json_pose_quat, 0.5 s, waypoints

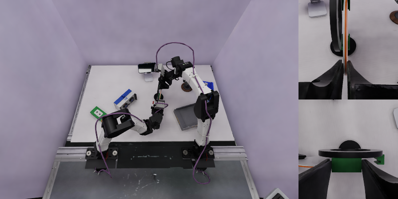R 418 -76 179, 13 72 -68, 98 -18 -1, 46. L 309 -63 102, 98 -18 -5, -18 -98 0, 4. Camera -173 11 951, 52 -1 -85, -1 -100 0
{"right": {"position": [0.418, -0.076, 0.179], "rotation": [0.256, -0.707, -0.585, -0.303], "gripper": 0.046}, "left": {"position": [0.309, -0.063, 0.102], "rotation": [0.062, 0.720, -0.063, 0.688], "gripper": 0.004}}

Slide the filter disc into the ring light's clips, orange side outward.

{"right": {"rotation": [0.256, -0.708, -0.584, -0.303], "gripper": 0.028}, "left": {"position": [0.317, -0.063, 0.102], "rotation": [0.060, 0.720, -0.066, 0.688], "gripper": 0.000}}
